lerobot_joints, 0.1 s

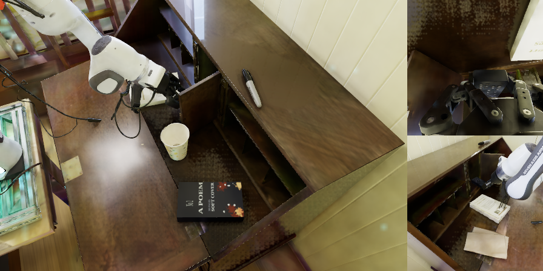R joints 11 32 -13 -132 17 204 3, 656 -88 44, 62 -20 -75, 31 95 0, 59. Camera 435 -695 778, 24 50 -84, 90 -43 0
{"j1.pos": 10.6, "j2.pos": 31.8, "j3.pos": -13.1, "j4.pos": -131.6, "j5.pos": 16.7, "j6.pos": 203.6, "j7.pos": 2.8, "grip.pos": 67}

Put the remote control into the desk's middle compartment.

{"j1.pos": 8.2, "j2.pos": 39.5, "j3.pos": -12.9, "j4.pos": -119.2, "j5.pos": 16.1, "j6.pos": 198.5, "j7.pos": 3.1, "grip.pos": 21}
